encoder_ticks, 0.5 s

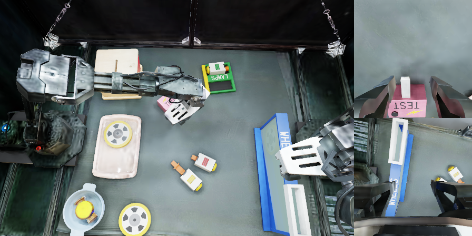R joints 18 -16 2 11 101 -78, -125 -218 311, -17 -3 -98, -17 99 0, 57. L joints 8 28 -10 8 77 -129, 83 19 75, 11 12 -99, -70 71 1, 43. Camera -201 28 784, 36 2 -93, 4 -100 -1
2258,1870,2068,2168,3194,1164,57,2141,2371,1938,2133,2925,578,43

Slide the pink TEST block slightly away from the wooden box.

2258,1870,2068,2168,3194,1164,57,2174,2344,1983,2153,2895,622,43
